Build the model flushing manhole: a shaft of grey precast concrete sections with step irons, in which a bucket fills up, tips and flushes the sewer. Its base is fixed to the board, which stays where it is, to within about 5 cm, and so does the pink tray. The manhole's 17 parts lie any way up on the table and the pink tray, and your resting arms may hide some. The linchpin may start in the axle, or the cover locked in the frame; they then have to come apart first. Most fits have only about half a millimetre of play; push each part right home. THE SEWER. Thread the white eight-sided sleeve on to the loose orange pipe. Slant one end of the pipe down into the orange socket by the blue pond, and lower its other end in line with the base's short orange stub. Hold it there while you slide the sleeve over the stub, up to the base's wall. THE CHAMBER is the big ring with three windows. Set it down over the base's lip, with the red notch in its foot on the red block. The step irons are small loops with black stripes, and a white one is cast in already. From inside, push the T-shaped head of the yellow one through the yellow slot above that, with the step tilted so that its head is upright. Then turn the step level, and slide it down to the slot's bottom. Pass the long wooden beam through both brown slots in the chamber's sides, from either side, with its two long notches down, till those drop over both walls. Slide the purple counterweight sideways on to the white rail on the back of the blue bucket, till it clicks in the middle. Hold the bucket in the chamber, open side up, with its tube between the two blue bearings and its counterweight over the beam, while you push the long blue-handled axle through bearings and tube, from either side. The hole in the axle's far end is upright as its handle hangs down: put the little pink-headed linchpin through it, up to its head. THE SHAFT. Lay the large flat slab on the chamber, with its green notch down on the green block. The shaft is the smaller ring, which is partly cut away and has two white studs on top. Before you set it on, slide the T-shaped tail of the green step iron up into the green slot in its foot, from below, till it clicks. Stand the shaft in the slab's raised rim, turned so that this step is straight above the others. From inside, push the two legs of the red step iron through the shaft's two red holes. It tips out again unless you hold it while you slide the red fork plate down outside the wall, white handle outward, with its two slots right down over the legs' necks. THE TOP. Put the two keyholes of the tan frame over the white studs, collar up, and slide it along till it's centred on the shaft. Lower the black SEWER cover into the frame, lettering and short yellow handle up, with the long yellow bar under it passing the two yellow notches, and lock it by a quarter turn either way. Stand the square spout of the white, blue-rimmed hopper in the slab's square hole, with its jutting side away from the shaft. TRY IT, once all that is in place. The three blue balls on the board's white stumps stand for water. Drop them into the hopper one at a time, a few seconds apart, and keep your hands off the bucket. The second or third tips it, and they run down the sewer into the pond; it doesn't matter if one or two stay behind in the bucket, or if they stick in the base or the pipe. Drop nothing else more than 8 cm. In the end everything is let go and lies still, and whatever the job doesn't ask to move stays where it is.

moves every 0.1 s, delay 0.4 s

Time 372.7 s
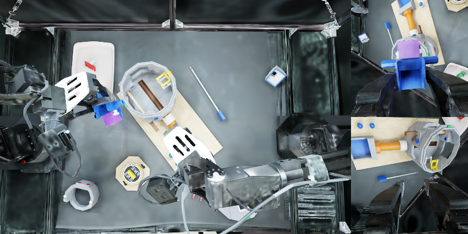C584 R510648255480591537429461558032 L460630274558581508423558473039

R550559519508462484500 L504505506
R554559516507463484500 L505506504
R554559512506466485500 L505507504
R553559510505468486500 L505506504
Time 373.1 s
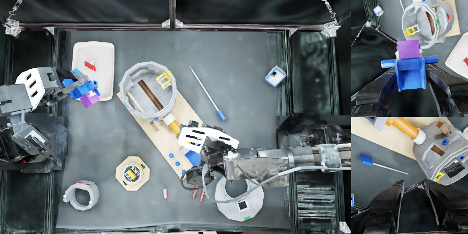C584 R522668263479590539404474508032 L453624281563572528429569483039

R542551508503477489500 L505505503
R532542508502485492500 L504503502
R520526506501493495500 L502501501
R513515504500498496500
